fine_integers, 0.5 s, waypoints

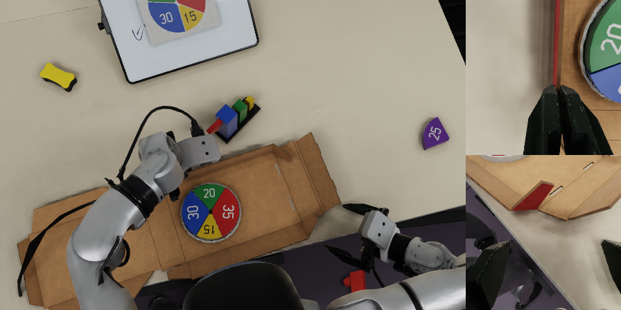R 151 -222 25, 59 65 -47, 74 -68 -1, 80. L 326 36 46, 2 -14 -99, -100 -6 -1, 2. Camera 63 10 929, 29 -8 -95, -27 -96 0
15103,-22218,2547,-21874,-9570,-13023,7998,32554,3589,4599,22134,-20945,1666,241

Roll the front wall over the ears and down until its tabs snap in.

15778,-19835,2252,-22025,-9444,-13194,8022,32554,3574,4600,22134,-20947,1665,0
